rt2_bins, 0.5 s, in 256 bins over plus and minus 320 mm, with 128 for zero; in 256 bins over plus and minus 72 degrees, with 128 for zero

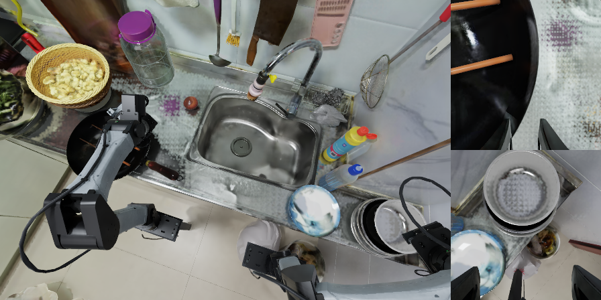R 146 -465 319, 29 -35 -89, -75 -67 2, 68. L 306 364 124, 40 38 -83, 88 -42 22, 22. Camera 48 -38 819, 35 11 -93, 30 -95 0

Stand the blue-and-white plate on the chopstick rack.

0 128 128 128 128 128 128 76 131 69 125 111 116 100 197
